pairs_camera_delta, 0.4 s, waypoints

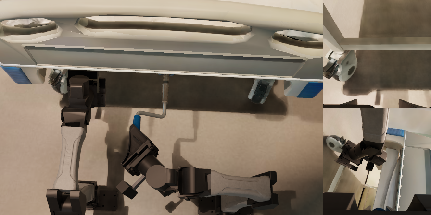R -73 62 1197, -68 -62 40, -21 -36 -91, 23. L -248 -45 1495, 2 -47 88, 100 5 0, 74. Camera 1618, 0 -34 -94

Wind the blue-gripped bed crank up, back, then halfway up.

R: position x=+110 y=-14 z=-38 rotation rx=+0.7 ry=+6.6 rz=-4.6 grip=-23 | L: position x=+0 y=+0 z=+0 rotation rx=-0.1 ry=+0.0 rz=+0.0
